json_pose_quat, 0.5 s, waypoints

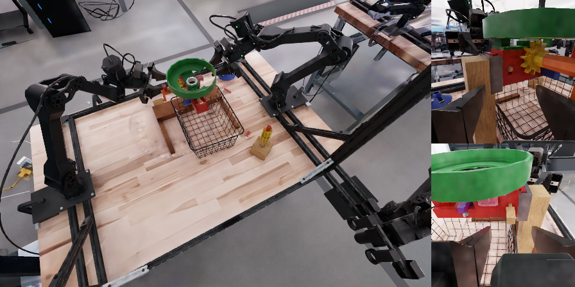R 140 -185 221, 2 92 -38, 100 -3 0, 45. L 180 -6 195, -51 -86 3, -86 51 0, 57. Camera -445 102 774, 44 -23 -87, -46 -89 1
{"right": {"position": [0.140, -0.185, 0.221], "rotation": [0.387, -0.595, -0.581, -0.398], "gripper": 0.045}, "left": {"position": [0.180, -0.006, 0.195], "rotation": [0.623, 0.342, -0.608, 0.354], "gripper": 0.057}}

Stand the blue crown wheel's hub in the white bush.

{"right": {"position": [0.140, -0.194, 0.226], "rotation": [0.385, -0.596, -0.579, -0.403]}, "left": {"position": [0.181, -0.006, 0.196], "rotation": [0.622, 0.342, -0.609, 0.353], "gripper": 0.058}}
